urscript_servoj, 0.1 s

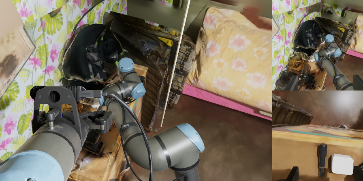R joints -55 -129 -73 -64 88 126, 695 86 91, 6 0 -100, -100 2 -6, 88. L joints -123 -78 -31 -126 119 -34, 217 79 815, 70 13 -70, 18 -98 0, 87. Camera -9 -90 1313, 51 9 -85, 18 -98 0
servoj([-0.9609, -2.2499, -1.2674, -1.1234, 1.5440, 2.1990]) # right
rq_move(0) # right
servoj([-2.1426, -1.3656, -0.5452, -2.1992, 2.0745, -0.5970]) # left
rq_move(1) # left

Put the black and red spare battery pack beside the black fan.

servoj([-0.9529, -2.2328, -1.3136, -1.0668, 1.5468, 2.0931]) # right
